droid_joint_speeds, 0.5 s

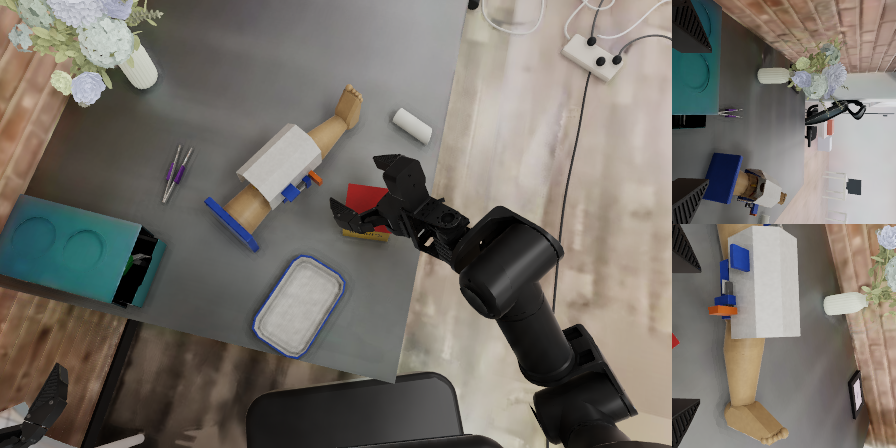R joints -14 -19 18 -127 -25 70 8, 516 -25 104, 63 54 -56, 64 -77 -3, 108. L joints 27 7 76 -138 23 43 -78, 267 452 230, 89 -35 -29, -36 -93 1, 108. Camera 190 35 901, 29 -3 -96, -11 -99 0

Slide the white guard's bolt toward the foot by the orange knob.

[-0.05, -0.01, 0.13, 0.03, -0.05, -0.03, -0.12, 0.00, 0.00, 0.00, 0.00, 0.00, 0.00, 0.00, 0.00, 0.00]
